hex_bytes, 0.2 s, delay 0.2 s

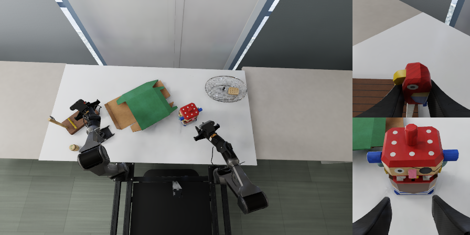R 172 935 263, -39 65 66, 87 2 50, 45. L -533 930 392, -58 50 65, 72 -5 69, 26. Camera 1108, 3 95 32, 100 -3 0

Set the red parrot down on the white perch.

8008008008008008008DA7E3800823800800800DAA
